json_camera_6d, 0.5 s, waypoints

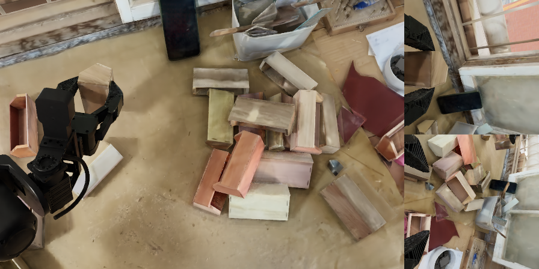R 395 29 785, -55 -34 76, 74 -63 25, 95. L -202 -102 870, 11 -71 70, 99 15 -1, 59. Camera 944, 0 -35 -94
{"right": {"position": [0.395, 0.029, 0.785], "rotation": [-0.392, -0.698, -0.599, 0.737, -0.628, 0.250], "gripper": 0.095}, "left": {"position": [-0.202, -0.102, 0.870], "rotation": [0.094, -0.693, -0.715, 0.989, 0.146, -0.012], "gripper": 0.059}}

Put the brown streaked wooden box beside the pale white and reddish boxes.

{"right": {"position": [0.395, 0.029, 0.785], "rotation": [-0.392, -0.698, -0.599, 0.737, -0.628, 0.250], "gripper": 0.095}, "left": {"position": [-0.256, -0.084, 0.880], "rotation": [0.018, -0.591, -0.806, 0.997, 0.068, -0.027], "gripper": 0.033}}
